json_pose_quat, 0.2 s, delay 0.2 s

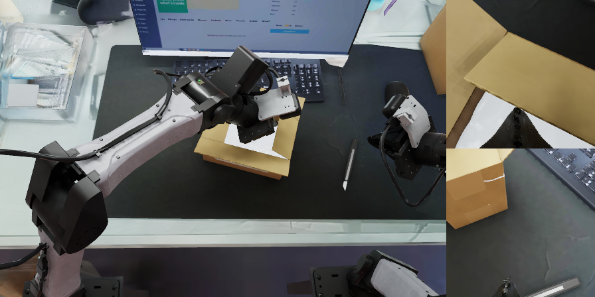R 251 -311 211, 49 51 -71, 72 -69 0, 0. L 324 -130 153, 10 -64 -76, -99 -11 -4, 0. Camera -5 -3 813, 39 -3 -92, -5 -100 1
{"right": {"position": [0.251, -0.311, 0.211], "rotation": [0.151, -0.850, -0.362, -0.351], "gripper": 0.000}, "left": {"position": [0.324, -0.130, 0.153], "rotation": [0.216, 0.697, -0.629, 0.268], "gripper": 0.000}}

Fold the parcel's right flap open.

{"right": {"rotation": [0.151, -0.850, -0.363, -0.351]}, "left": {"position": [0.306, -0.163, 0.174], "rotation": [0.245, 0.697, -0.613, 0.282]}}
